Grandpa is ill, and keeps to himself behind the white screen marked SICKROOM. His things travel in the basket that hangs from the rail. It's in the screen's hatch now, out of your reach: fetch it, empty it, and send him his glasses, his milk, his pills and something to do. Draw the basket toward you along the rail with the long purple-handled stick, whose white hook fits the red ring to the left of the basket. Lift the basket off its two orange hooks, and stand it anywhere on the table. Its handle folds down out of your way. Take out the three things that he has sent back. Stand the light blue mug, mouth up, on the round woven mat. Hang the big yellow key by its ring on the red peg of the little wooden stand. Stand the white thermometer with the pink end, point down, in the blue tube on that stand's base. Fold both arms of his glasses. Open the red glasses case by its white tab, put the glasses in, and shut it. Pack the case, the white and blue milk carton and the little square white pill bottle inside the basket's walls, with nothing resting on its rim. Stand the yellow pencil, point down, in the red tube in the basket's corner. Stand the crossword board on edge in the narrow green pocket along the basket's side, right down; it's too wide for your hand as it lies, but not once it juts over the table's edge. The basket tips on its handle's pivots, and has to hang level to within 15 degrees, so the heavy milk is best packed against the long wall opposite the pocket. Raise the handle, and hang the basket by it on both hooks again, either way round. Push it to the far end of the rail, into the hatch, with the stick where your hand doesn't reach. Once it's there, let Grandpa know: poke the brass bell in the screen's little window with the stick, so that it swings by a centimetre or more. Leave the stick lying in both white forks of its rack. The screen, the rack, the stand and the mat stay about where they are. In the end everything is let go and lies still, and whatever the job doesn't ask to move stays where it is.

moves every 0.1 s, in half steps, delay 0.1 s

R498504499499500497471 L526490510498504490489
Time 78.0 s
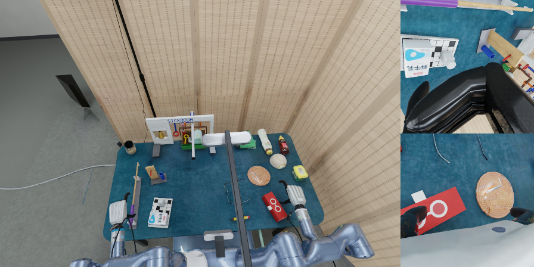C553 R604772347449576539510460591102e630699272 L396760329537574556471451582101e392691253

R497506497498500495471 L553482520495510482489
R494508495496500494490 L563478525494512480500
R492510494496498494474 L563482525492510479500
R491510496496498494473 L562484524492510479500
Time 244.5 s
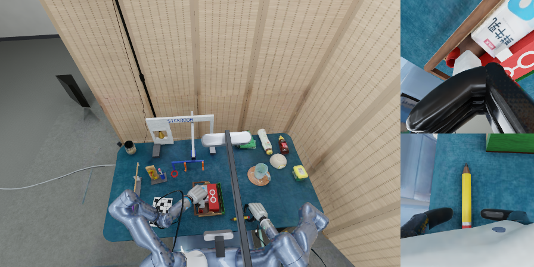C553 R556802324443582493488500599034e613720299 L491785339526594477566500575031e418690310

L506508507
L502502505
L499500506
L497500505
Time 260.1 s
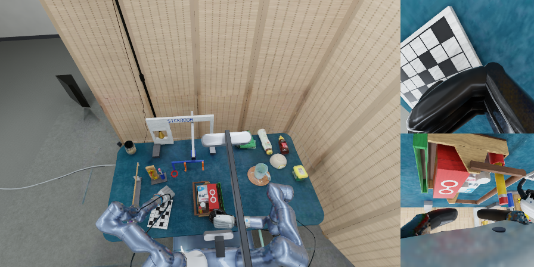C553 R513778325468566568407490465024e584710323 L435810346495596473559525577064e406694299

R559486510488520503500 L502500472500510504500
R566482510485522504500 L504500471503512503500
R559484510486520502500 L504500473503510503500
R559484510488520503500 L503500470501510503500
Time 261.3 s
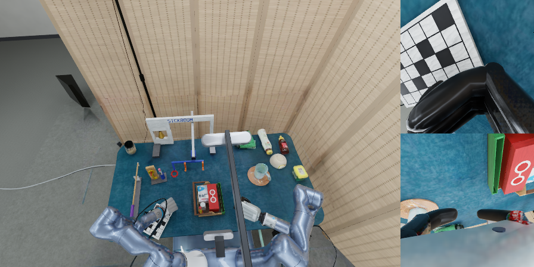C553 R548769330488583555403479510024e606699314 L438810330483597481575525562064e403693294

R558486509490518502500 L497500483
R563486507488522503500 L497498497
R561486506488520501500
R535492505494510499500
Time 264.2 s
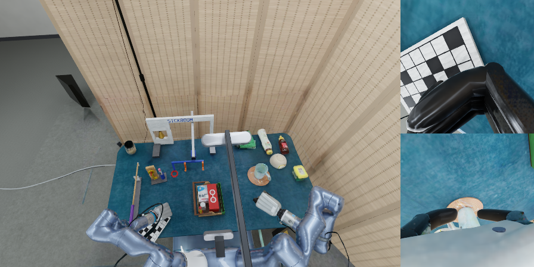C553 R572764333498591541411480540025e614687307 L429810324478597487582526552064e401693292

L500500462502512501500
L499500478502506501500
L500500480502506501500
L500500480502508501500
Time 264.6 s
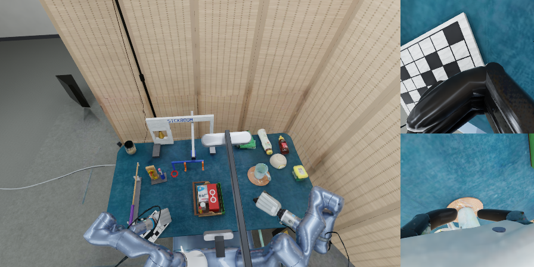C553 R572764333498591541411480540025e614687307 L429810317476597491585525545064e400693289

L500500480502506501500
L500500485502504501500
L500500485500504500500
L500500487500506500500
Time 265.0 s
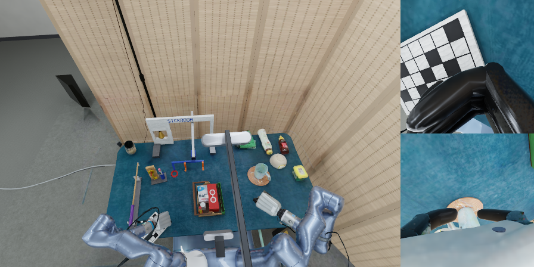C553 R572764333498591541411480540025e614687307 L429810314475597493587526542064e399693288

L500500487502506501500
L498500486
L500502491
hold
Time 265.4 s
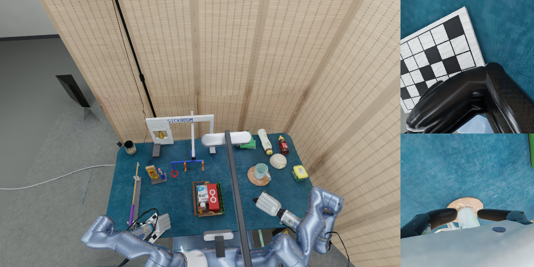C553 R572764333498591541411480540025e614687307 L429810311474596495588526540064e398693287

hold
hold
L505476504502502501500
L507450508
L492452507510506516500
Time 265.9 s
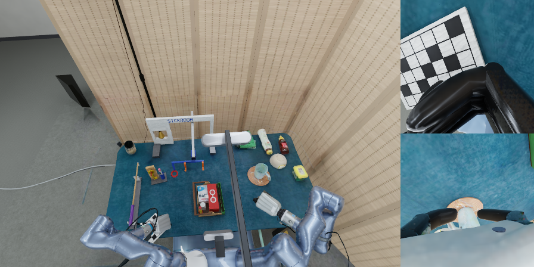C553 R572764333498591541411480540025e614687307 L430805312474596495588526540064e398690285

L478468499518512528500
L475480488516510527496
L474484490516508527500
L474488490516508527500
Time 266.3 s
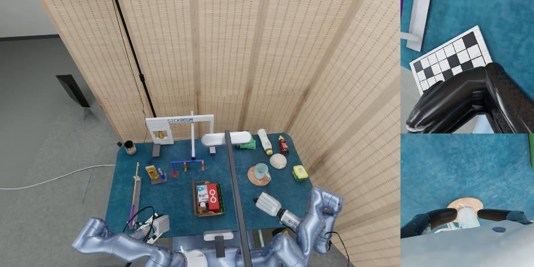C553 R572764333498591541411480540025e614687307 L425799311454588513585539534064e396684280

L475490486516510527500
L477490483513512528500
L479490479512512527500
L480490477512514527495
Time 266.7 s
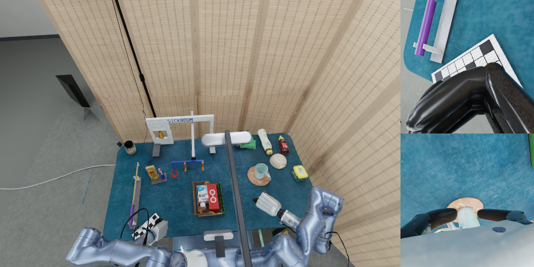C553 R572764333498591541411480540025e614687307 L420797308438573530579554530064e394684272

L482492472510514527495
L486494469506516525500
L487496465503518526500
L488496464504518528500
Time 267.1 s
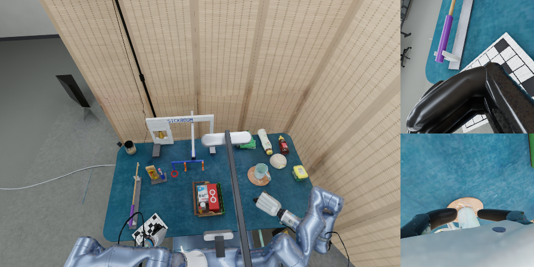C553 R572764333498591541411480540025e614687307 L417795303431558543571567524062e393685267

L489498462503518526500
L492502461502518525495
L493502464501520527495
L498506462499518526500
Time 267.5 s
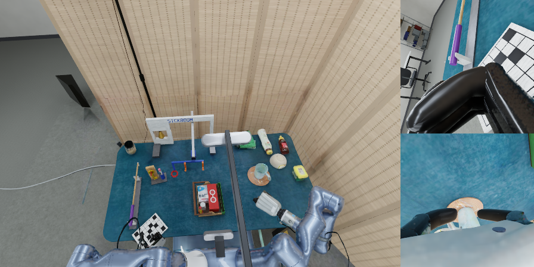C553 R572764333498591541411480540025e614687307 L415794296429541557558580515058e392688261

L501508465501520527500
L507516466499520526500
L509520467499520526500
L514526469497520525494
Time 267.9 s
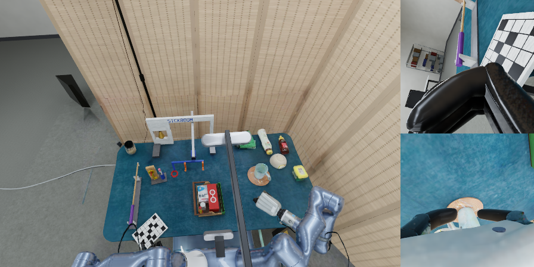C553 R572764333498591541411480540025e614687307 L416797289434524571539592505057e392697256

L518532471496520527494
L521538474497520525500
L521540474497520525500
L515540483500520524500
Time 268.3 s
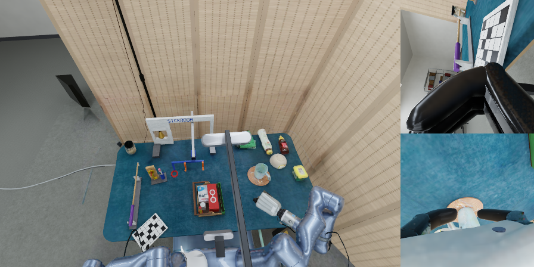C553 R572764333498591541411480540025e614687307 L420803284443514581522598499050e394707252

L506536487502518521500
L501526494501514516500
L496520498502510510500
L495518502501508507500
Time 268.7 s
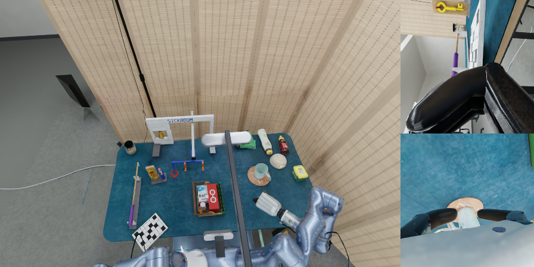C553 R572764333498591541411480540025e614687307 L421809282453506588508600498050e397716250

L494514504502508505500
L496514505502508505500
L496512505502508505500
L497512503502508505500
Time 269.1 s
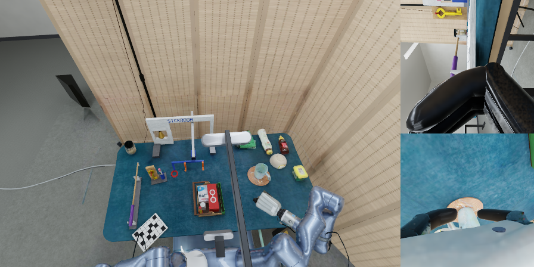C553 R572764333498591541411480540025e614687307 L419812282458502590503600498050e398718250

L497512503502508505500
L501508503502506501500
L504502502
hold
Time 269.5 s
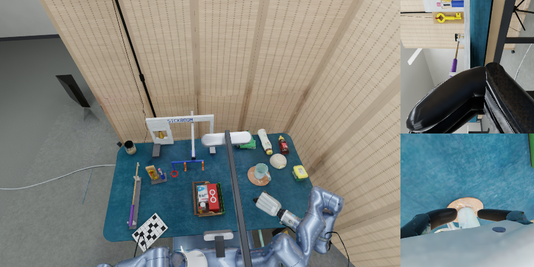C553 R572764333498591541411480540025e614687307 L418814283462500592500600499050e398720250

hold
hold
L493500519
L488500532
L487498529
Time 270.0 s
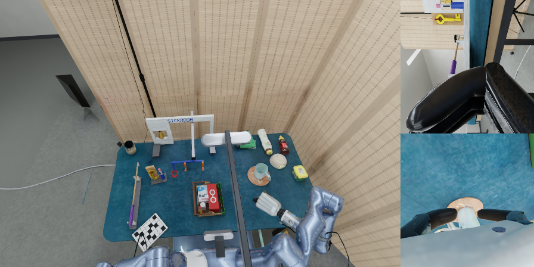C553 R572764333498591541411480540025e614687307 L418814286462501593501600500050e398719252

L490500522
L489500519
L489500519
L491500516
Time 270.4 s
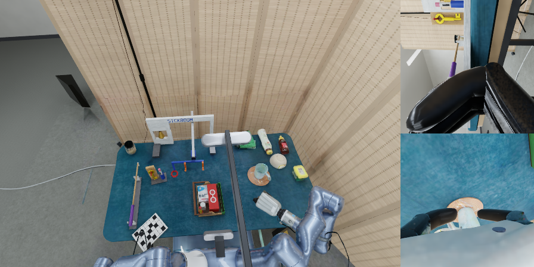C553 R572764333498591541411480540025e614687307 L416814289462501593501600500050e397718255

L495500511
L493498510
L494498513
L492498516
